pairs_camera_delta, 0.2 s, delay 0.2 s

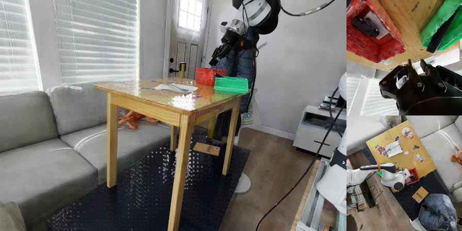R 199 -262 914, -57 82 7, 21 23 -95, 33. Camera 146, 7 -95 -32

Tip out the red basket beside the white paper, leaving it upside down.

position x=+45 y=-24 z=+43 rotation rx=+0.7 ry=-15.1 rz=+7.6 grip=-1
